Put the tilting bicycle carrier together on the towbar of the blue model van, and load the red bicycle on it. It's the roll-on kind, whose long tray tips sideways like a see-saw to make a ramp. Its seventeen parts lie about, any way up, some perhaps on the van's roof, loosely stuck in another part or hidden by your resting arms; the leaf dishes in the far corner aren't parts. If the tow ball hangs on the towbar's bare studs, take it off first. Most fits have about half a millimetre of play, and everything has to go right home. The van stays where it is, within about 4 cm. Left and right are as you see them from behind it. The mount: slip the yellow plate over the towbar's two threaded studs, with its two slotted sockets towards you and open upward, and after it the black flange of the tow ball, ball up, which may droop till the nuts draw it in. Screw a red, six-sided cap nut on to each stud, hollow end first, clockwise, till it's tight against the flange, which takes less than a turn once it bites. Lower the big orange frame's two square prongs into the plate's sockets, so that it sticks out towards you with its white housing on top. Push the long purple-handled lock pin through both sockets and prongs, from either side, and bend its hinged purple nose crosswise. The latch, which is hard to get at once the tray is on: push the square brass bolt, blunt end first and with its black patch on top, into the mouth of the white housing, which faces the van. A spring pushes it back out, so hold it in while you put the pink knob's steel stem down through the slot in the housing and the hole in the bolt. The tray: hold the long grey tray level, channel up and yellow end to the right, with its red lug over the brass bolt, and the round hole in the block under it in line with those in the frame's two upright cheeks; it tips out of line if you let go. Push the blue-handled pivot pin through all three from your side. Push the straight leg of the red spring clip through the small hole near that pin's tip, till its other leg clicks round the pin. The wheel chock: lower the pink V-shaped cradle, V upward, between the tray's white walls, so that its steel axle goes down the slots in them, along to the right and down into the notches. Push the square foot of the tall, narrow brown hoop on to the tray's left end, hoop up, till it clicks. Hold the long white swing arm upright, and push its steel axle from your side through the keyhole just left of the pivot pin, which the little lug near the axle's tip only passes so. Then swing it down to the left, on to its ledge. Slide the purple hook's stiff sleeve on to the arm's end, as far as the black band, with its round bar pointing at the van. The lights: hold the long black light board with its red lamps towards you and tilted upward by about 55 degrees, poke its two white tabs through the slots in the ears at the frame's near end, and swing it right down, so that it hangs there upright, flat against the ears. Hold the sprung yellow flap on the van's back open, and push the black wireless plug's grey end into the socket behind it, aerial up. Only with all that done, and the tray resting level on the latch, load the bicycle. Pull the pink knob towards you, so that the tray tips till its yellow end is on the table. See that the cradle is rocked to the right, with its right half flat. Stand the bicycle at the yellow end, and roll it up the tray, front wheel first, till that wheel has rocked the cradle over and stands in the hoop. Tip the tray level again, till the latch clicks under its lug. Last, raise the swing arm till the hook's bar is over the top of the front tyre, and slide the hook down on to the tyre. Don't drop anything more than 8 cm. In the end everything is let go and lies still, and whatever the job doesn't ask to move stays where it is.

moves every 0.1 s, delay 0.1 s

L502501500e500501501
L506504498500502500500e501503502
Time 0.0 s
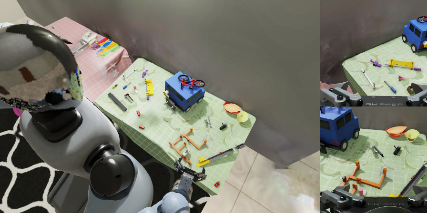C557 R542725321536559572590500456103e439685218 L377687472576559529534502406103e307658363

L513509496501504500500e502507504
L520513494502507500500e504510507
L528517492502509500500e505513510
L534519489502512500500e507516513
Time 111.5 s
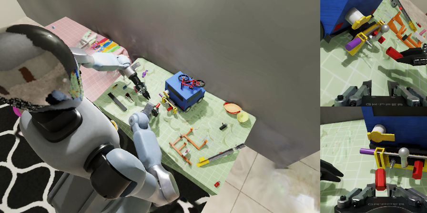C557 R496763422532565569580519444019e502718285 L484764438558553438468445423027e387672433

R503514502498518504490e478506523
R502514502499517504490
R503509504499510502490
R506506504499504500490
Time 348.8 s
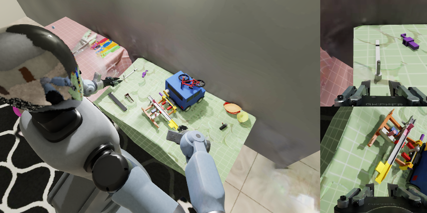C557 R524726359489582556528448581023e540635231 L427773491555551566577500436031e348653428

hold
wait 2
Re501500501
R501500500e500499500
R503499500500501500500e500499499
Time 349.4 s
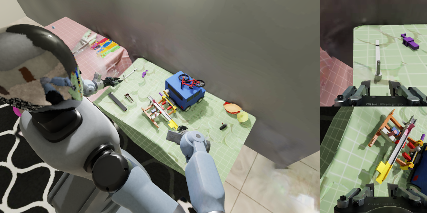C557 R524726359489582556528448581023e540635231 L427773491555551566577499436031e349653428

R505499499500503500500e499499498
R506499498500504501500e498499497
R506499497500503501500e497499496
R508499497500504501500e497499496
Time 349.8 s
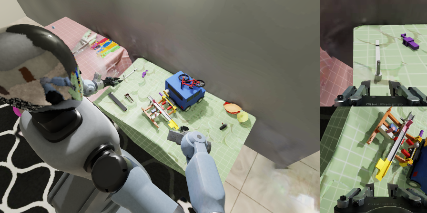C557 R526726358491582556531449580023e539634230 L427773491555551566577500436031e349653428

R508499497500505501500e496499495
R509498497500506501500e496499495
R508498497501506502500e495500494
R507498498501506503500e495501494
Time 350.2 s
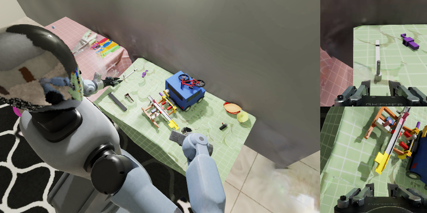C557 R530725357494582557539449577023e537635228 L427773491555551566577500436031e349654428

R507499499501506503500e495502494
R508498500502507503500e495504494
R506499500502507504500e495505494
R504499501502506504500e496507495
